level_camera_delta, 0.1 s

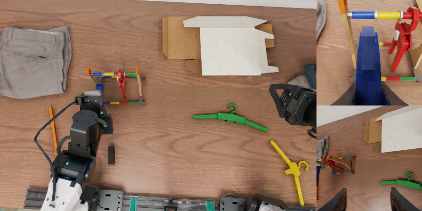R 261 543 200, -37 64 67, 89 46 5, 43. L -178 770 237, 1 57 82, 100 -2 0, 20. Camera 921, 0 96 30, 100 0 0

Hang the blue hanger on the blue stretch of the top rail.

R499502503499498501501 L495510496497499503480
